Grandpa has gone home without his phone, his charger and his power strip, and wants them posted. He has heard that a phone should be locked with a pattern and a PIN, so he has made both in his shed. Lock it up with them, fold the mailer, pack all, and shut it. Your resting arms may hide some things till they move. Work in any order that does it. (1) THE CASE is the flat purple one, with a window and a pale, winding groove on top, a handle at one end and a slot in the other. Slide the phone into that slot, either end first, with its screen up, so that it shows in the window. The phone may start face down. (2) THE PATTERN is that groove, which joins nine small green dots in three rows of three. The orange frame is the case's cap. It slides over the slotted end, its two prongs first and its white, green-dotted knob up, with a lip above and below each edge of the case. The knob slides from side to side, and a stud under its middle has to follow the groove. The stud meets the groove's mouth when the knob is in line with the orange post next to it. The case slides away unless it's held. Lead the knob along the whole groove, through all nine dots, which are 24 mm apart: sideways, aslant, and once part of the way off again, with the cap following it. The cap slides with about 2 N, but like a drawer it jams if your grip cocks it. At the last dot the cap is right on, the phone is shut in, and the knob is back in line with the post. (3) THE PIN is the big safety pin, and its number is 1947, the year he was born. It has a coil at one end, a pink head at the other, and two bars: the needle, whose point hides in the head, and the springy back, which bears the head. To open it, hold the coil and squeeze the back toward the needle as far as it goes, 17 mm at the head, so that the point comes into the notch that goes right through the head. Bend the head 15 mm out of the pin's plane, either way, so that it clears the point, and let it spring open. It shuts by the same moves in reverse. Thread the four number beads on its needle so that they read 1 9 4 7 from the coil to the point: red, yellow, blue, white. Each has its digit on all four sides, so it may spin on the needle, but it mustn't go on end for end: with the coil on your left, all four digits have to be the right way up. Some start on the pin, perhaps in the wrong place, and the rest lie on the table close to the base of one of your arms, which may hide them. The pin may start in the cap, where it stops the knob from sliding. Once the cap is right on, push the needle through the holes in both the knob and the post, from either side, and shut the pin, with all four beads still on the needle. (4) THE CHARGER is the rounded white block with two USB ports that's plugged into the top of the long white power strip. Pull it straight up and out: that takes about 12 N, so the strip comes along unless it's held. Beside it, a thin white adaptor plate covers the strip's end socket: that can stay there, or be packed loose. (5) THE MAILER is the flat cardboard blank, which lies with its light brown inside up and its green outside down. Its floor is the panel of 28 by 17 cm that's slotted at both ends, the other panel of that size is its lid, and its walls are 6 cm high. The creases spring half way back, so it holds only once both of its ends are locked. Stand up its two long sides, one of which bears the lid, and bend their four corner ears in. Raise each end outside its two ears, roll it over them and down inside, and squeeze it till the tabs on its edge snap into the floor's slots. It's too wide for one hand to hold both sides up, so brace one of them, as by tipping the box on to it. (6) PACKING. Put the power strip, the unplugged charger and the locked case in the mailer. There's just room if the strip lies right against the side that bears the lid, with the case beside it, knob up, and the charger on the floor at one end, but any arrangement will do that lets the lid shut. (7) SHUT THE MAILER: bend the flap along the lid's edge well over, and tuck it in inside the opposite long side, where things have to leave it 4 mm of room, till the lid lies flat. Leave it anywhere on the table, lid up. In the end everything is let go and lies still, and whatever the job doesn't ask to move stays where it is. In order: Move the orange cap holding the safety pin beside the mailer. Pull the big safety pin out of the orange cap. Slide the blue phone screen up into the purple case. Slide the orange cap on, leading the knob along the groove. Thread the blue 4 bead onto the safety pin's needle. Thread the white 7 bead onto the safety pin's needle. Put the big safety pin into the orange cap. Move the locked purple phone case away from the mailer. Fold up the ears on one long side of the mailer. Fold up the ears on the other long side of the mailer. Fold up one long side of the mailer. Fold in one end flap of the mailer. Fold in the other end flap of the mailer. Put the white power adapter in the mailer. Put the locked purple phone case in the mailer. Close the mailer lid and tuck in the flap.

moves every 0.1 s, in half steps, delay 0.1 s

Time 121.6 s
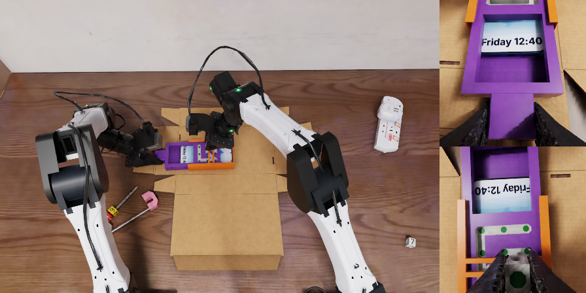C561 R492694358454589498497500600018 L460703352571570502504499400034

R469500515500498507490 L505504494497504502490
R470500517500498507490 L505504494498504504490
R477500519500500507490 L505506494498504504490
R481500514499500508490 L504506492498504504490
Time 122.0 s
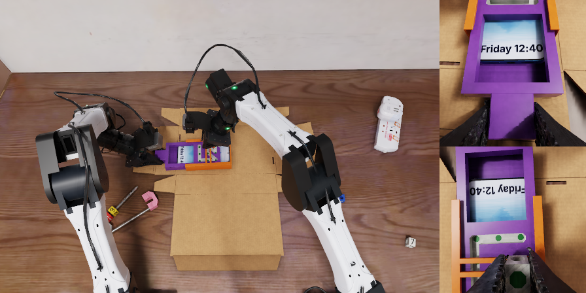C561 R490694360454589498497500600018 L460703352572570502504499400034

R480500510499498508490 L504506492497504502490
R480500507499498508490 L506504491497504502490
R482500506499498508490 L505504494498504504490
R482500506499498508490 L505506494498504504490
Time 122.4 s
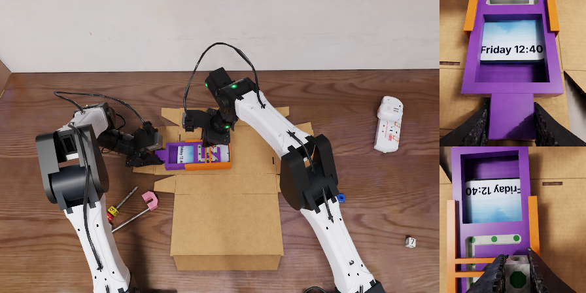C561 R490694360454589498497500600018 L460703352572570502504499400034

R482500506499498508490 L504506492498504504490
R482500506499498508490 L504506492498504504490
R482500506500500510490 L506506491497504502490
R484502505500500510490 L506504491497504502490
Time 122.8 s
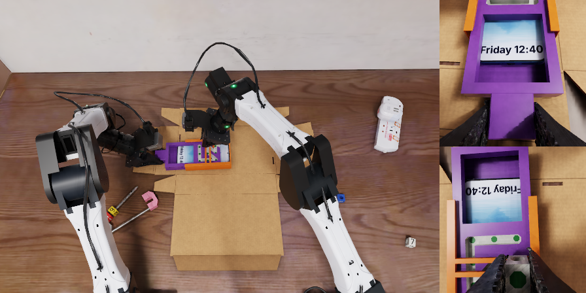C561 R490694360454589498497500600018 L460703352572570502504499400034

R482502503499500508490 L504506492498504504490
R488500504499500506490 L504506492498504504490
R488500504499500506490 L506506491498504504490
R490500493499500506490 L506504491497504502490
R491500484499500506490 L506504491497504502490
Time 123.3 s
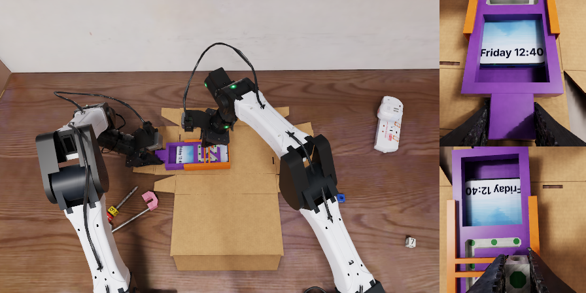C561 R489694360453588498496500600018 L460703352572570502504499400034

R493500473 L504504492497504502490
R494500465498500504490 L504506492498504504490
R495498462 L504506492498504504490
R496498461 L504506492497504502490
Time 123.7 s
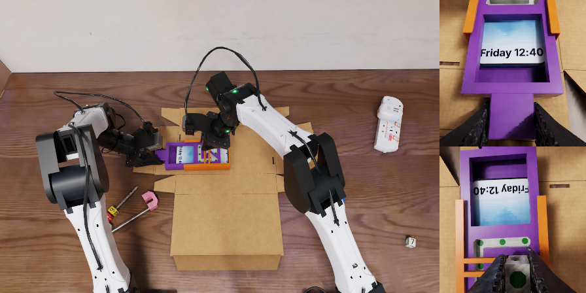C561 R489694356452588499498500600018 L460703352571570502503499400034

R496498474 L506504491
R495498484 L504506492
R502498489 L504506492
R509498486 L504506492
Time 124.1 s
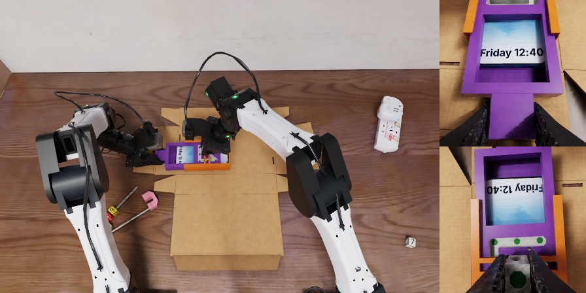C561 R489694354452588499498500600018 L460703352571570502503499400034

R515498479 L504506492
R519498479 L504506492
R521498477 L504506492
R521498477 L504506492
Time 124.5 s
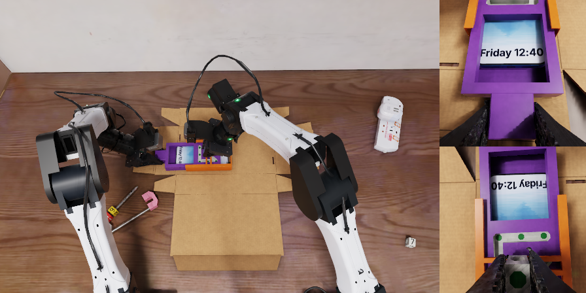C561 R491694352452588501498498600018 L460703352571570502502500400034

R517498483 L502506493
R517498483 L502506493495502504490
R518496484 L502506493495500504490
R518496484 L502506493495500504490
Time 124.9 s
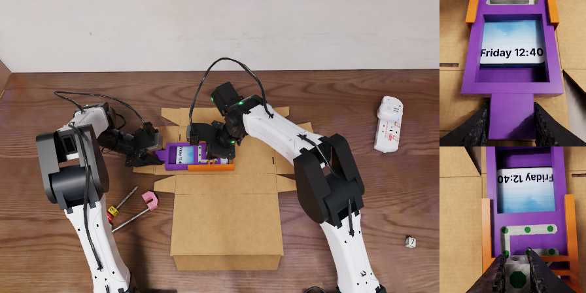C561 R493694350452588500498499600018 L460703352571570501502500400034

R518496484 L504506492494500502490
R518496484 L504506492494500502490
R519496486 L504506492494500502490
R518496494 L504506492495502504490
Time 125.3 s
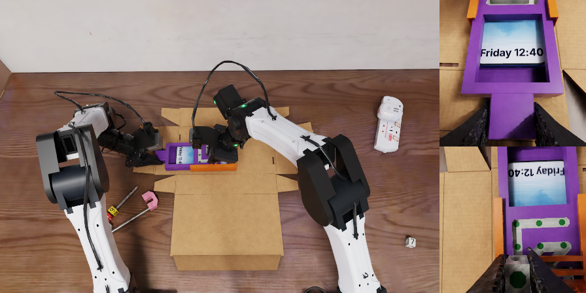C561 R494694347451587499498499600018 L460703352571570501502500400034

R515496497 L504506492495502504490
R515496497 L504506492495500504490
R515496497 L502506493
R513496498 L504506492494500502490
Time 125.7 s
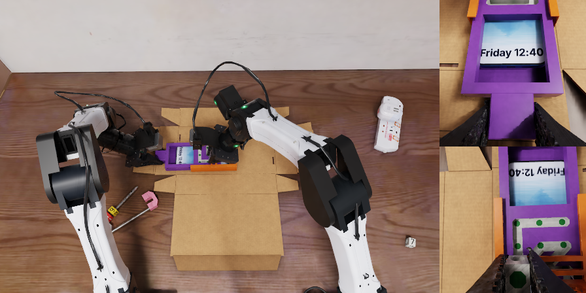C561 R494694347451587500497499600018 L460703352571570501502500400034

R513496498 L504506492494500502490
R513496498 L504506492494500502490
R513496498 L504506492494500502490
R506496498 L504506492494500502490
R496496498 L504506492494500502490
R489496498 L504506492494500502490
R482496499498502501490 L504506492494500502490
R474496499 L504506492494500502490
R466496498 L504506492495500504490
R460496499 L504506492495500504490
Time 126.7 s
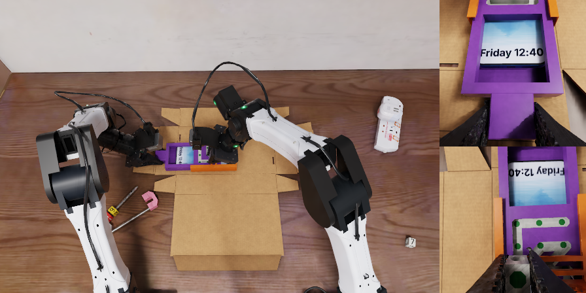C561 R494694347453588501499498600018 L460703352571570501502500400034

R453496500 L503506490494500502490
R447496499498498507490 L504506492494500502490
R442498498498496507490 L504506492494500502490
R434498498499498508490 L504506492494500502490
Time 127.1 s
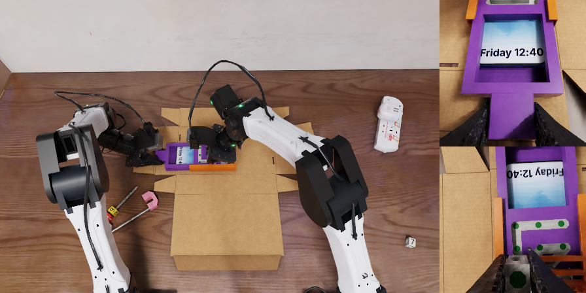C561 R493694347455589500499500600018 L460703352571570501502500400034

R427498499500498510490 L504506492495502504490
R420500496498498511490 L504506492495502504490
R413500496498498511490 L504506492495502504490
R416500494499498513490 L507506492495502504490
